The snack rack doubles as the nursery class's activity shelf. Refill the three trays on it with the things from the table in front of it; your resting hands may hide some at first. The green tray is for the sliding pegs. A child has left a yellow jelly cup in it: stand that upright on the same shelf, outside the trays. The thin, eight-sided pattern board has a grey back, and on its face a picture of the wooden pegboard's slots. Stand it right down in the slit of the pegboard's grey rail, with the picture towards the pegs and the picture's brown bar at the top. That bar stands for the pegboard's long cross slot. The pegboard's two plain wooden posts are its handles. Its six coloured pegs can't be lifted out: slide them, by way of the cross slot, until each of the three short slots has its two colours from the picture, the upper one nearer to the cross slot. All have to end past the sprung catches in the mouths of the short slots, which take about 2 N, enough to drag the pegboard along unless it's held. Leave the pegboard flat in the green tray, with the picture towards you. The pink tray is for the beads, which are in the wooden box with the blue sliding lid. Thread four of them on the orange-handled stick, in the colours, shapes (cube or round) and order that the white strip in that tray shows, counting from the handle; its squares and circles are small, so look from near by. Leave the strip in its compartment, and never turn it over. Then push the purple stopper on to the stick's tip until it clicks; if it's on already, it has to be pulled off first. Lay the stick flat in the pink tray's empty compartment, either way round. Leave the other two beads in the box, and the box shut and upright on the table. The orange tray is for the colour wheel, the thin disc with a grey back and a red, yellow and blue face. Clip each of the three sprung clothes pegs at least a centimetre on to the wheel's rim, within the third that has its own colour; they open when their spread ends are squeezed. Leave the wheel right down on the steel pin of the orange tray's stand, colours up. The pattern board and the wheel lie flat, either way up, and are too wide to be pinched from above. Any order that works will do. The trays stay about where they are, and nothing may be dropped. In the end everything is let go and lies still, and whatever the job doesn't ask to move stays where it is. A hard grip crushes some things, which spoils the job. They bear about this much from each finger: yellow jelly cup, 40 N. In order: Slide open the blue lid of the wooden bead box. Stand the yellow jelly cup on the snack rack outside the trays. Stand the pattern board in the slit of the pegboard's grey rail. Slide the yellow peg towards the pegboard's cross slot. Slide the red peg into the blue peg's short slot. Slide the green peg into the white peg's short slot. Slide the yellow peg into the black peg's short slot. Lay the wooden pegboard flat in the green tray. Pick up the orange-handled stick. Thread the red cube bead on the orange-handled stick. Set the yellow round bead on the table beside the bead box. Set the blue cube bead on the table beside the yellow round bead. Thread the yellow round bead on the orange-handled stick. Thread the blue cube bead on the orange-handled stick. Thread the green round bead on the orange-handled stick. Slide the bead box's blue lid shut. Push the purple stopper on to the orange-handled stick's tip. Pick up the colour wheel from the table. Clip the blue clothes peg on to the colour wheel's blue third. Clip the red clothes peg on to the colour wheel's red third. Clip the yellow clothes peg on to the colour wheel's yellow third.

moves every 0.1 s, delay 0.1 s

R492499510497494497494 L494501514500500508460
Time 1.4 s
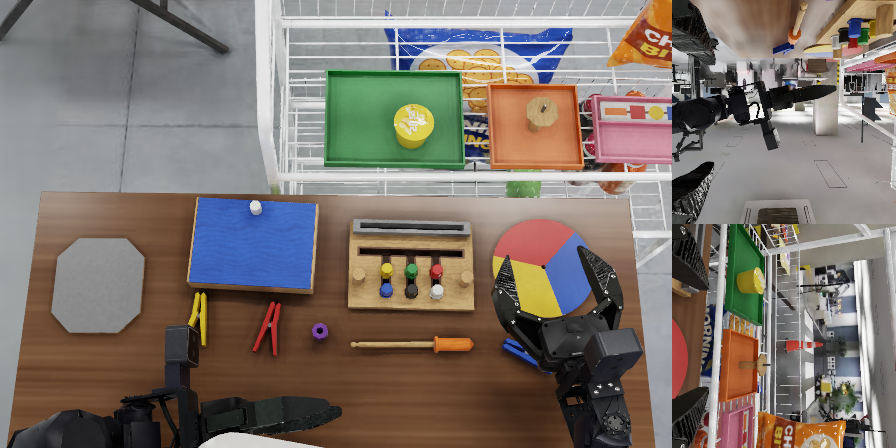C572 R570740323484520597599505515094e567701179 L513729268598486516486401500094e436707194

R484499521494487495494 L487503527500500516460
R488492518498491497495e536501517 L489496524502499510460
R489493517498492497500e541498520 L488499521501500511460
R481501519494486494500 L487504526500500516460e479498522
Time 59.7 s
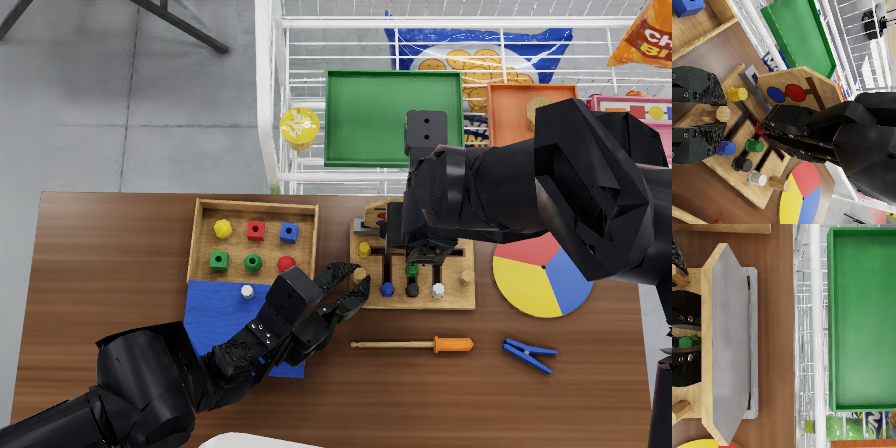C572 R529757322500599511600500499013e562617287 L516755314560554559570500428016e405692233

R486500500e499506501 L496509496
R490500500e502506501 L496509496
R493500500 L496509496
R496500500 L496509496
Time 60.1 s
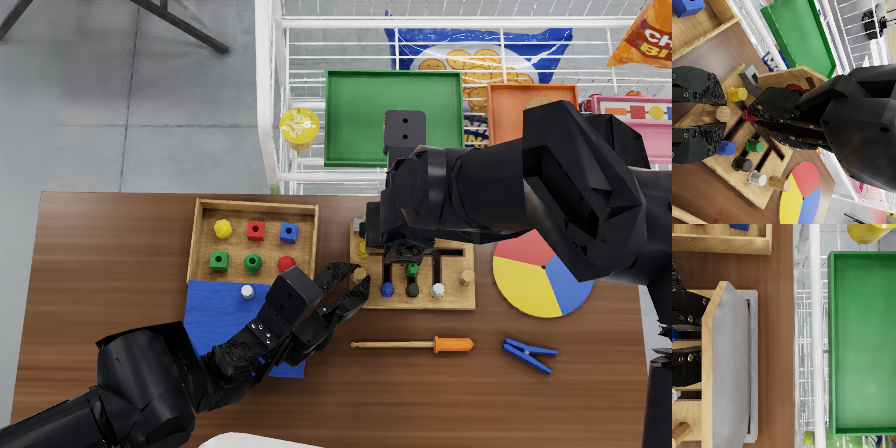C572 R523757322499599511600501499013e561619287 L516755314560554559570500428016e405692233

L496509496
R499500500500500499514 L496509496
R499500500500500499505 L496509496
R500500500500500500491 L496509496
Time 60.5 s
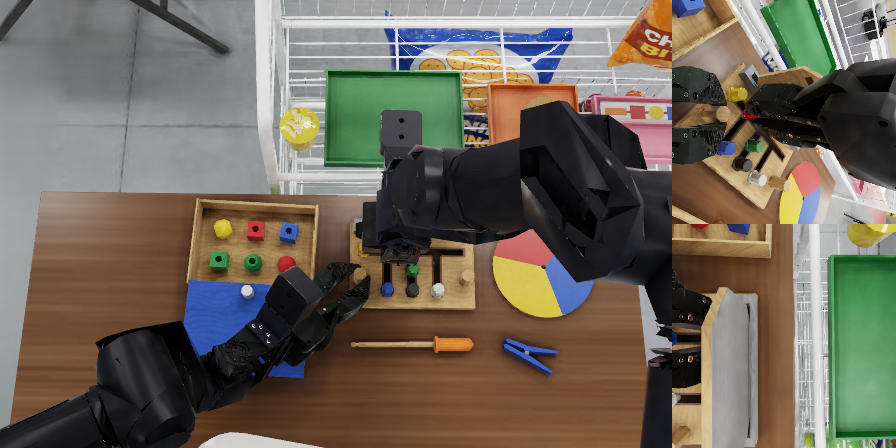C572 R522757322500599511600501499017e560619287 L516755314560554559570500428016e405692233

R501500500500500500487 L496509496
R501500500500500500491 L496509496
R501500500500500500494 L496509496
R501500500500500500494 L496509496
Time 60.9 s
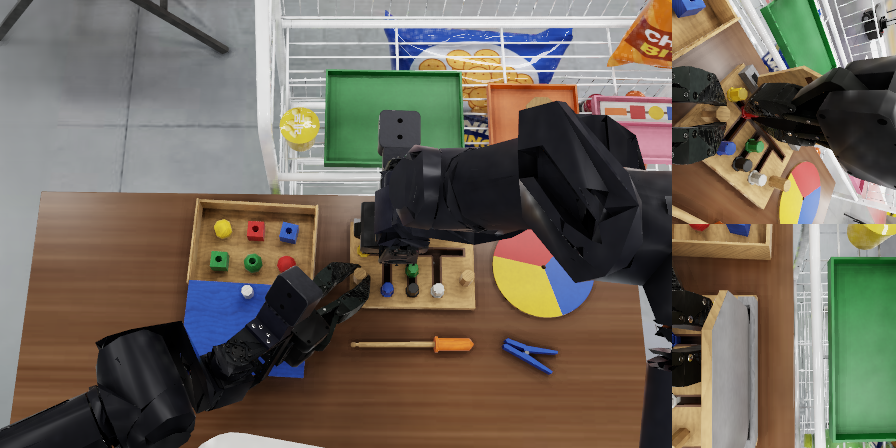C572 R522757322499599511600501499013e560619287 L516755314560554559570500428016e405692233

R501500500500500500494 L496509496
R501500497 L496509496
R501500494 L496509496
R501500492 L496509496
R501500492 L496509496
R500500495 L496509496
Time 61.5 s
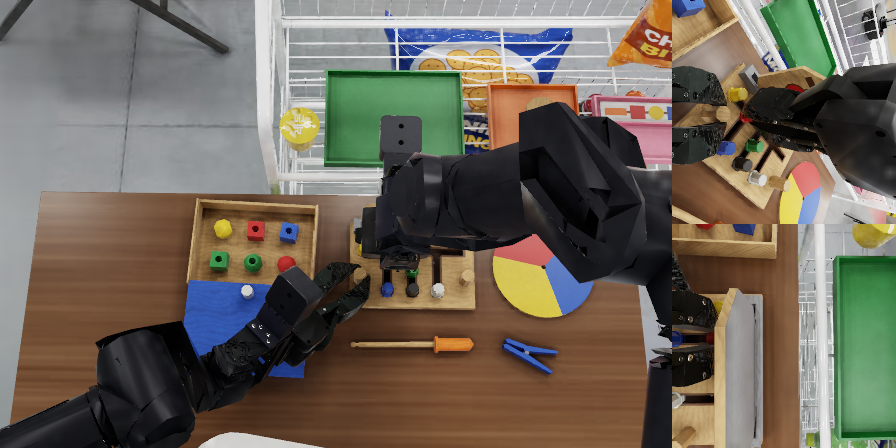C572 R522757320500599511600501499013e560619287 L516755314560554559570500428016e405692233

R500500498 L496509496
L496509496
L496509496
L496509496
L496509496
L496509496
L496509496
L496509496
L496509496
L496509496
L496509496
L496509496
R499500497 L496509496
R499500495 L496509496
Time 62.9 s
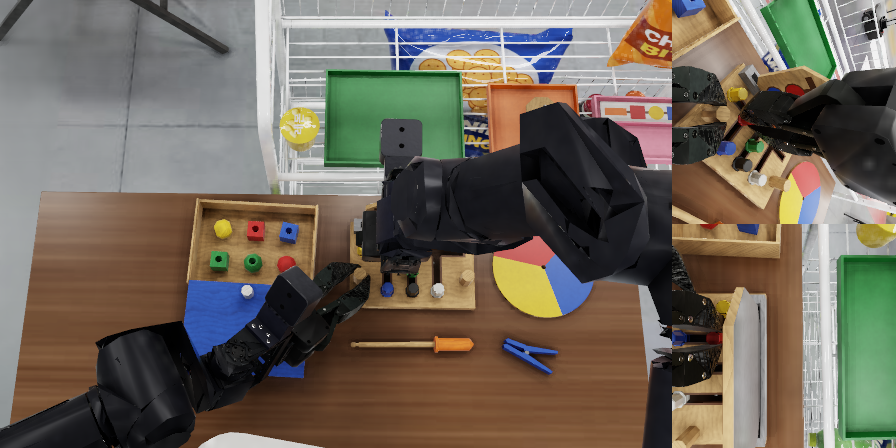C572 R523757319500599511600501499013e561618287 L516755314560554559570500428016e405692233

R499500493 L496509496
R499500492 L496509496
R499500491 L496509496
R499500490 L496509496
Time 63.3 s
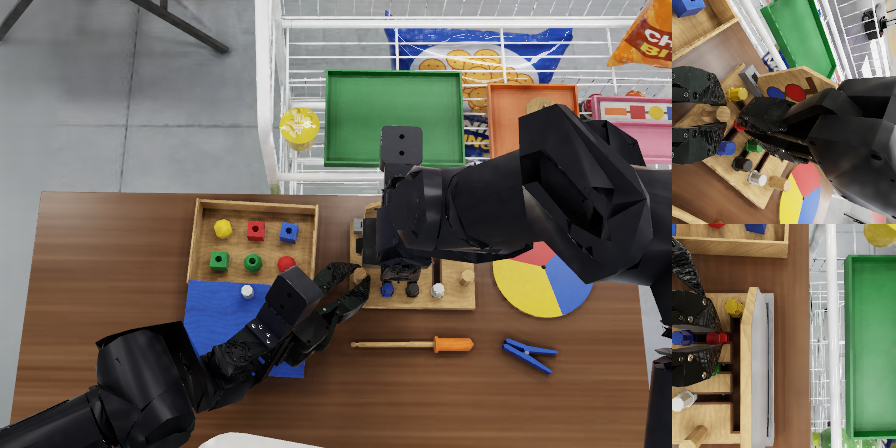C572 R523757316500599511600500499013e561617287 L516755314560554559570500428016e405692233

R500500493 L496509496
R500500496 L496509496
R500499499500500500514 L496509496
R499499500500500500513 L496509496
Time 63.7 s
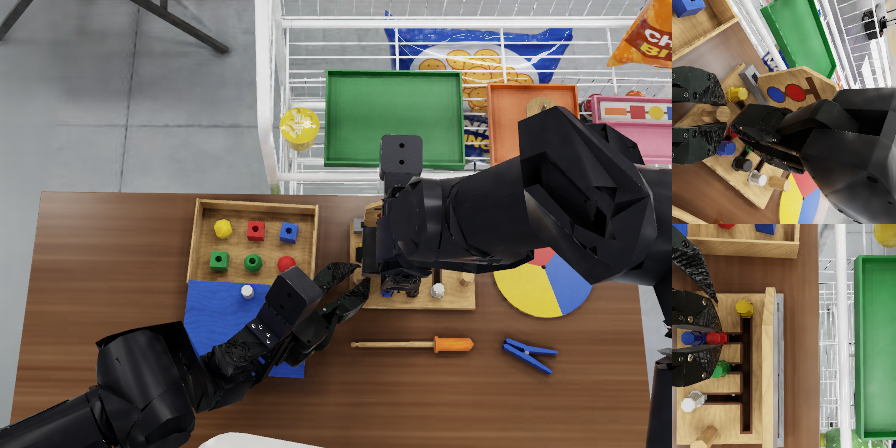C572 R523757314500599511600501499014e561616287 L516755314560554559570500428016e405692233

R500486502500500500510e508492498 L496509496
R499475502500500500505e511483496 L496509496
R498481505 L496509496
R498493503 L496509496
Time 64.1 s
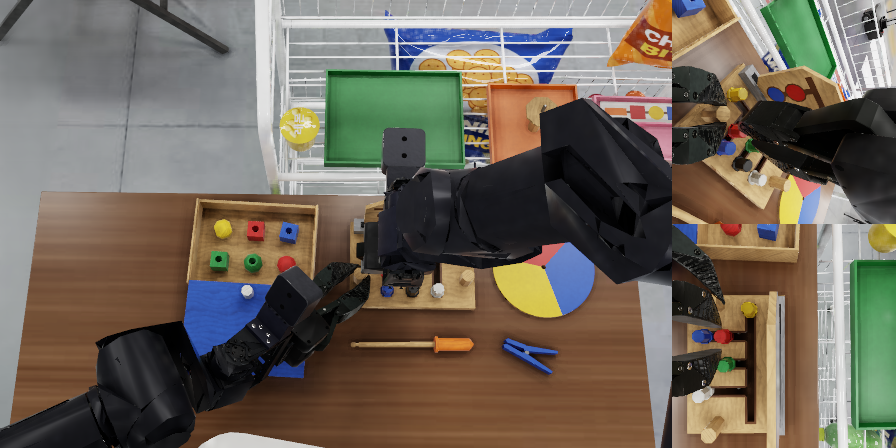C572 R523752314500599510600500499025e563613286 L516755314560554559570500428016e405692233

L496509496
L496509496
L496509496
L496509496
L496509496
L496509496
L496509496
L496509496
L496509496
L496509496
L496509496
R514500500 L496509496
R528500499 L496509496
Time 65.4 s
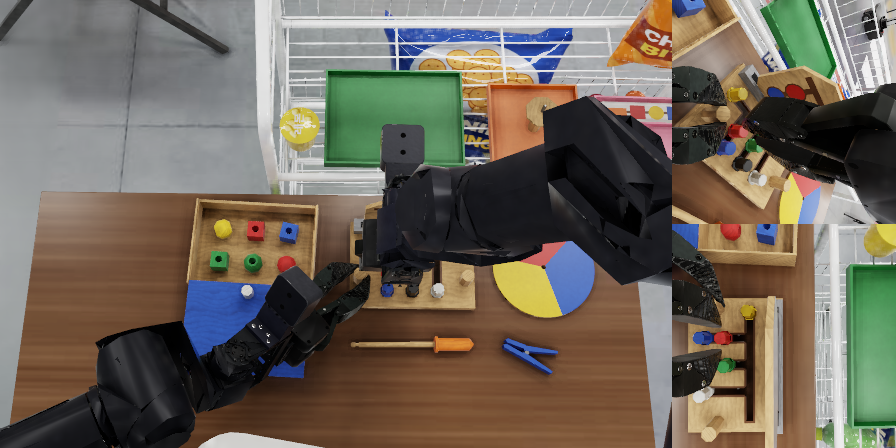C572 R523751314500599511600500499025e564612286 L516755314560554559570500428016e405692233

R525504498 L496509496
R512507498 L496509496
R503514498 L496509496
R502521498e489514504 L496509496
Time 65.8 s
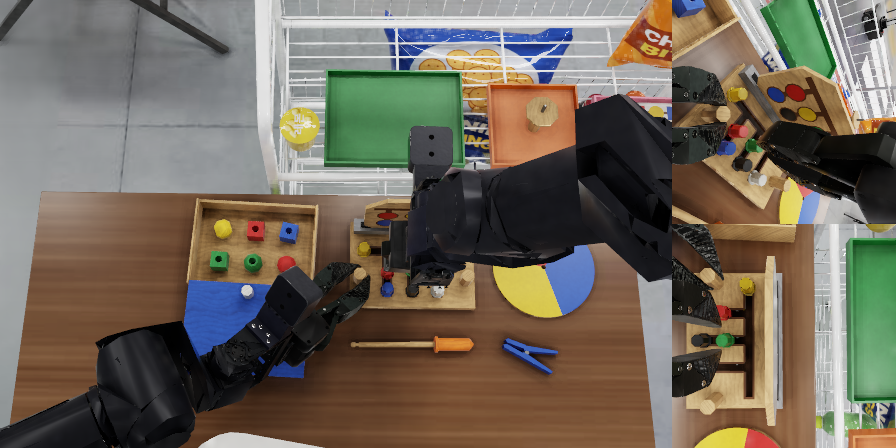C572 R530752314500599511600500499025e568612285 L516755314560554559570500428016e405692233

R501516498e489509503 L496509496
R502508498 L496509496
R501503499500500500481 L496509496
R500502498500499500481 L496509496
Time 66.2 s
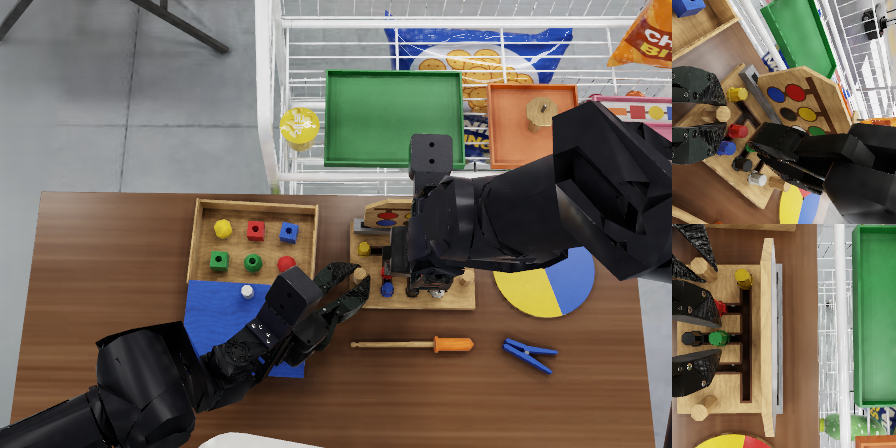C572 R531757314500599511600500499023e565615286 L516755314560554559570500428016e405692233

R500501498500499500486 L496509496
R500501498499499500494 L496509496
R500501498499500500494 L496509496
R500501498500500500494 L496509496
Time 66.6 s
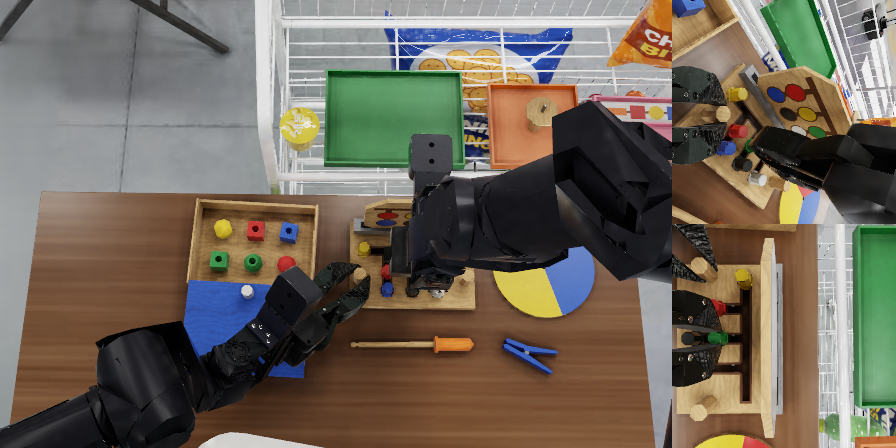C572 R531757314500599511600501499013e565615286 L516755314560554559570500428016e405692233

R500501500 L496509496
R499500502 L496509496
R499500504 L496509496
R500500506 L496509496
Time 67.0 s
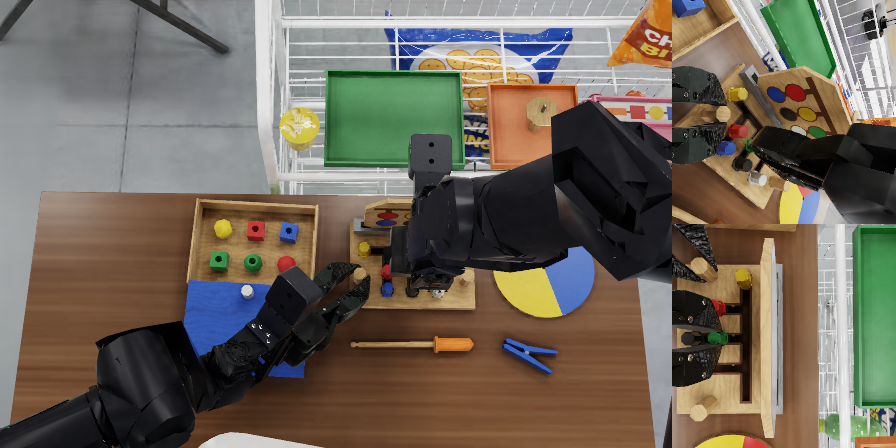C572 R531757314500599511600500499013e565615286 L516755314560554559570500428016e405692233

R500500508 L496509496
R499500506 L496509496
R499500505 L496509496
R499500505 L496509496
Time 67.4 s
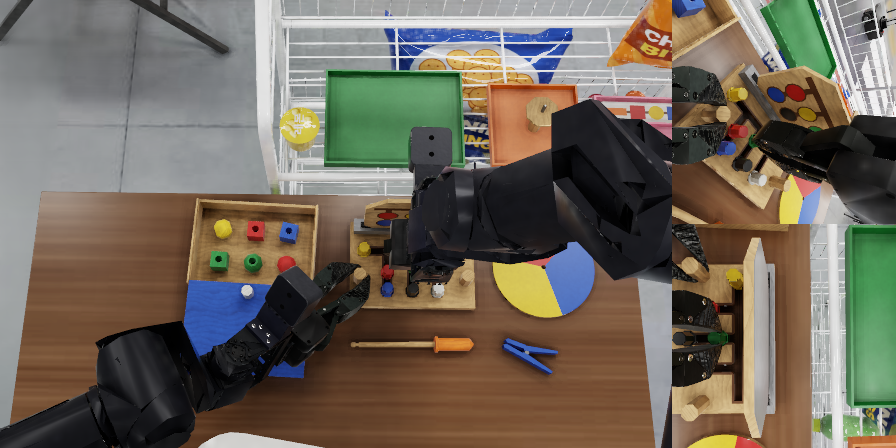C572 R531757317500599511600500499013e565615286 L516755314560554559570500428016e405692233

R499500507 L496509496
R499500508 L496509496
R500499513 L496509496
R500499515 L496509496
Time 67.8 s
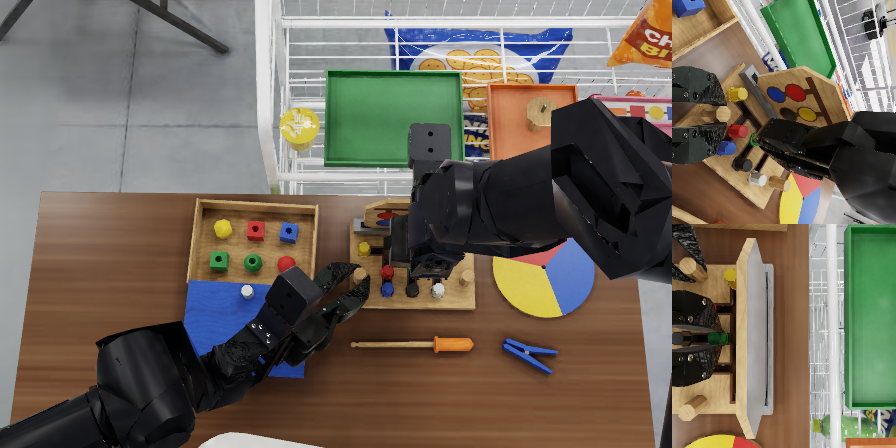C572 R531757318500599510600500499013e565616287 L516755314560554559570500428016e405692233

R499499512 L496509496
R499499508 L496509496
R500500503500500500514 L496509496
R500502500500500500505 L496509496
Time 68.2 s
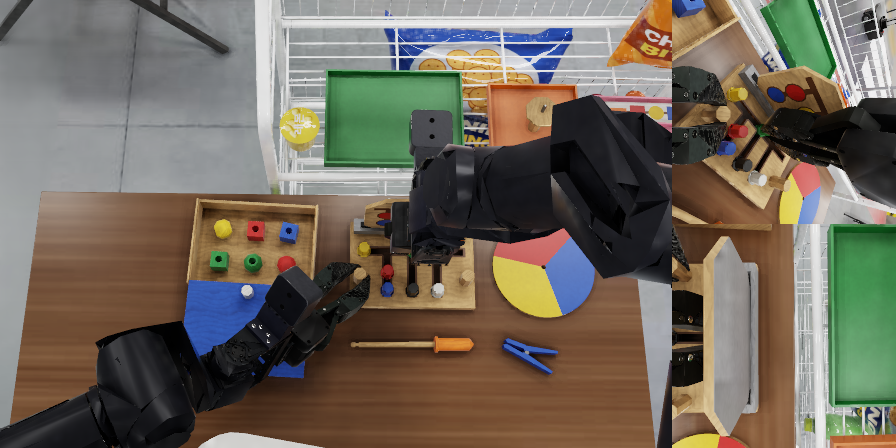C572 R531757322500599511600500499014e564617287 L516755314560554559570500428016e405692233

R500502500500500500491 L496509496
R500501500500500500487 L496509496
R500500501500500500491 L496509496
R500500501500500500494 L496509496
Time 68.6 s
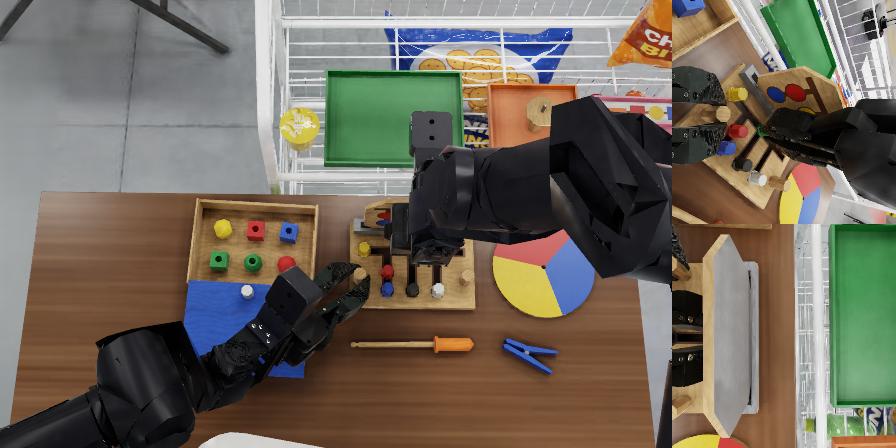C572 R531757321500599511600500499013e565617287 L516755314560554559570500428016e405692233

R500500501500500500494 L496509496
R500500501500500500494 L496509496
R503500501 L496509496
R506500501 L496509496
R508499501 L496509496
R508499501 L496509496
R505500501 L496509496
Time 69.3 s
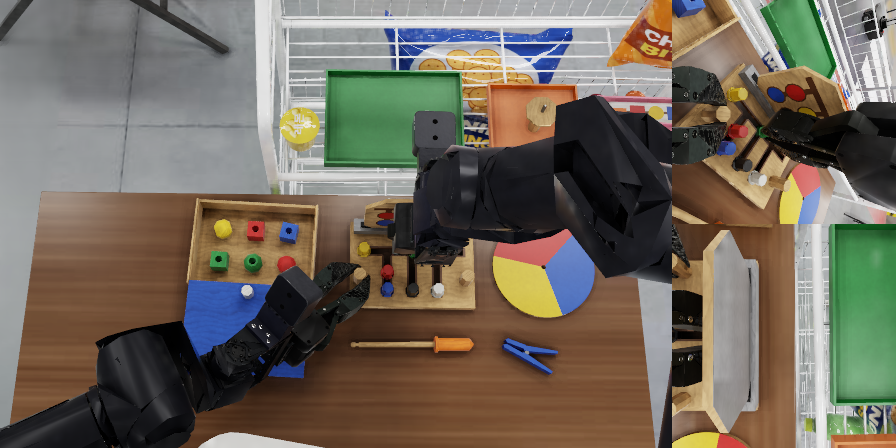C572 R532757321499599510600501499013e565617287 L516755314560554559570500428016e405692233

R503500501 L496509496
R502499501 L496509496
R502499501 L496509496
R502500501 L496509496
R502500501 L496509496
R502500501 L496509496
L496509496
L496509496
L496509496
L496509496
L496509496
L496509496
R508500501 L496509496
R514500501 L496509496
R516500501 L496509496
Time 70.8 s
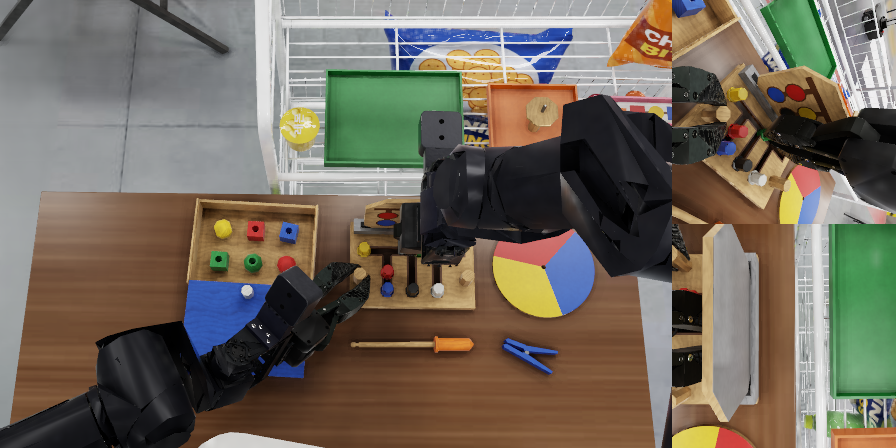C572 R535757321499599510600501499013e566617287 L516755314560554559570500428016e405692233

R513500501 L496509496
R510500501 L496509496
R506499501 L496509496
R503499501 L496509496
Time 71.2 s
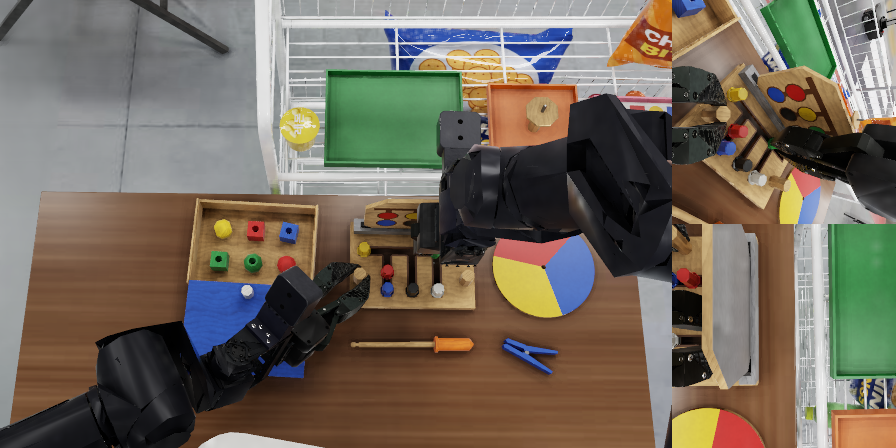C572 R539757321499599510600501499013e566615286 L516755314560554559570500428016e405692233

R500500501500499500514 L496509496
R498500500500499500505 L496509496
R497500500500500500491 L496509496
R497500498500500501487 L496509496
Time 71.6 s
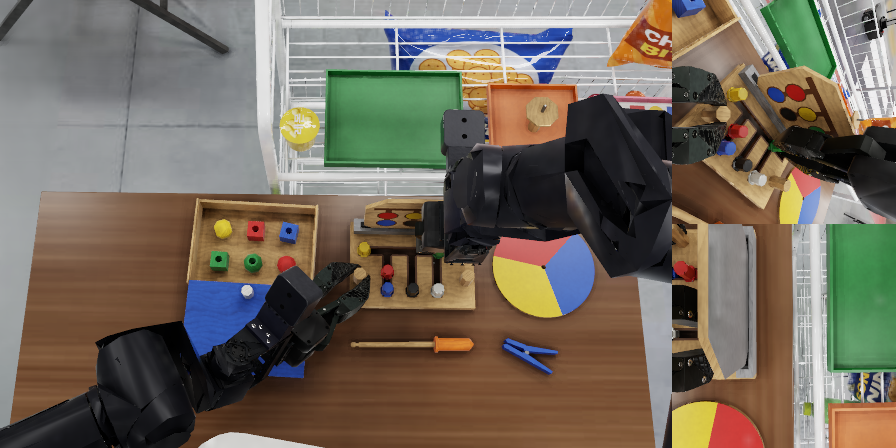C572 R541757322500599511600500499018e566615286 L516755314560554559570500428016e405692233

R497500498500499501491 L496509496
R498500498500499500493 L496509496
R500500498500500500493 L496509496
R500500499500500500493 L496509496
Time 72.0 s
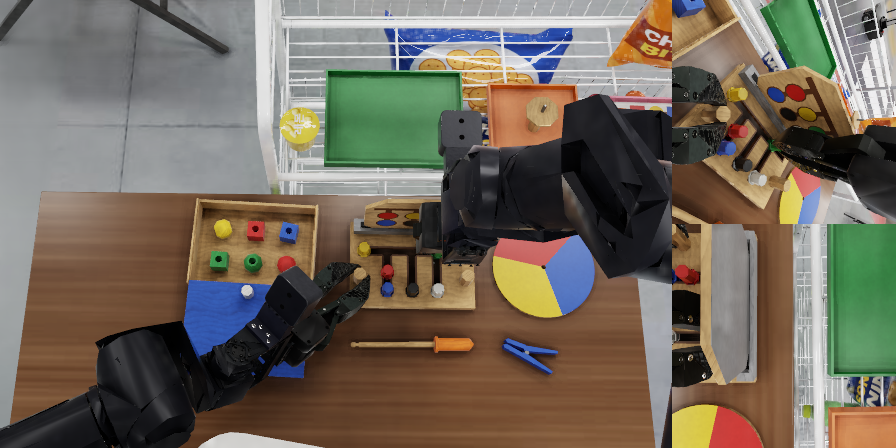C572 R540757322500599511600500500014e565615286 L516755314560554559570500428016e405692233

R500500497 L496509496
R500500494 L496509496
R500500492 L496509496
R500500493 L496509496
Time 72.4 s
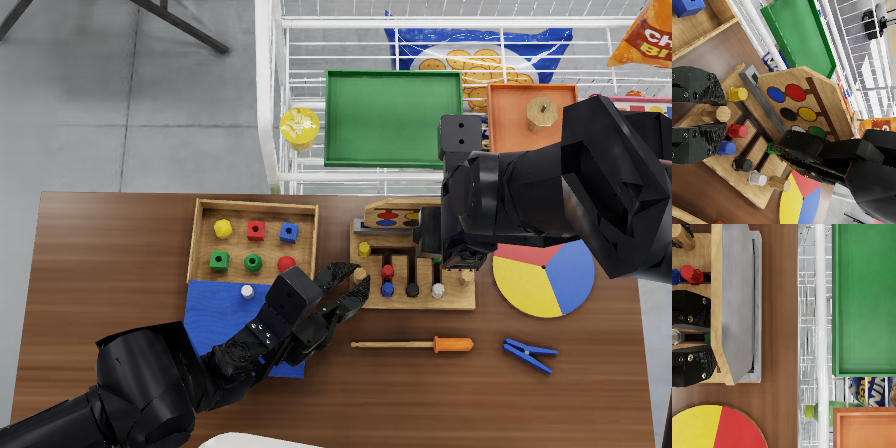C572 R540757320500599511600500500014e565614286 L516755314560554559570500428016e405692233

R500500496 L496509496
L496509496
L496509496
L496509496
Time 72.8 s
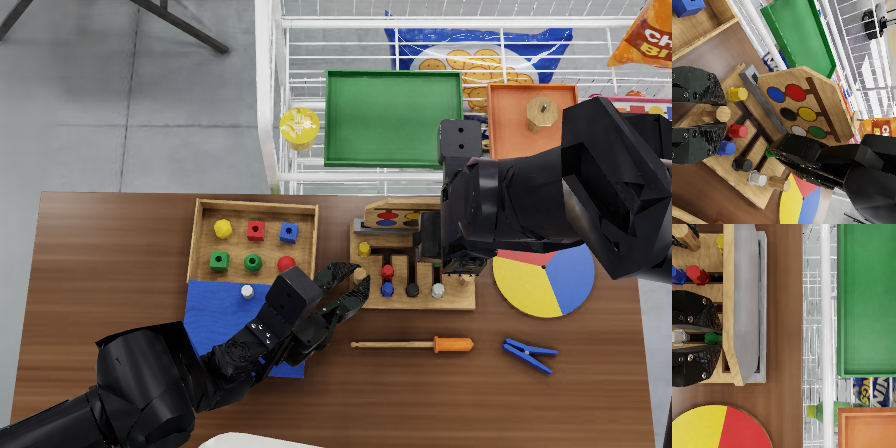C572 R540757319500599511600500500013e565614286 L516755314560554559570500428016e405692233

L496509496
L496509496
L496509496
L496509496
L496509496
L496509496
L496509496
L496509496
L496509496
R500500497 L496509496
R499500495 L496509496
R499500494 L496509496
R499500495 L496509496
R499500493 L496509496
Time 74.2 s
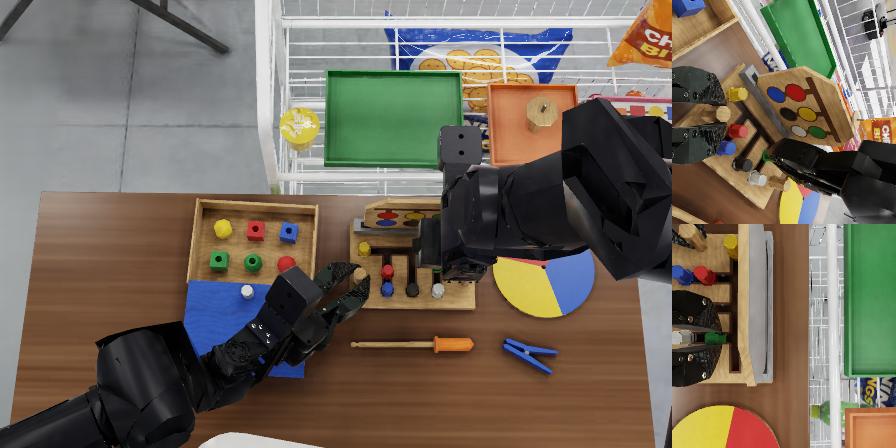C572 R539757317500599511600500500013e566613286 L516755314560554559570500428016e405692233

R500500492 L496509496
R500500494 L496509496
R500500497 L496509496
R500499499500500500514 L496509496
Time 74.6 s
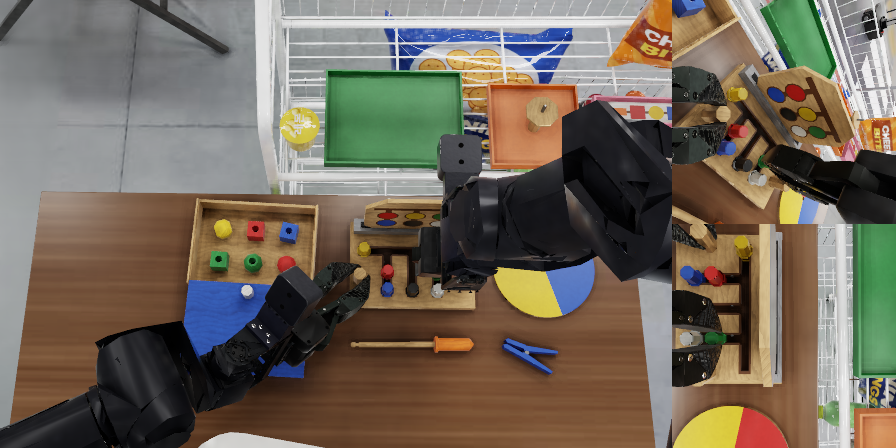C572 R539757314500599511600500500013e566612285 L516755314560554559570500428016e405692233

R500499500500500500513 L496509496
R500487502500500500510 L496509496
R501474504500500500505 L496509496
R500480507e510487495 L496509496
